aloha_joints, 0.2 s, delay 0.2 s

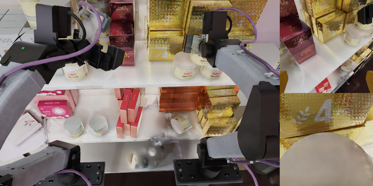R joints 1 66 52 -17 14 8, 367 -249 134, 83 -22 -51, -25 -97 0, 90. L joints -17 48 59 -37 21 10, 248 82 216, 69 -58 -43, -64 -77 1, 92. Camera -245 8 567, 67 -2 -75, -4 -100 0
[-0.302, 0.846, 1.024, -0.652, 0.359, 0.168, 0.99, 0.018, 1.160, 0.901, -0.294, 0.237, 0.147, 0.97]

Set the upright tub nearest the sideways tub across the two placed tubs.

[-0.302, 0.846, 1.024, -0.652, 0.359, 0.168, 1.00, 0.020, 1.155, 0.902, -0.298, 0.239, 0.146, 0.79]
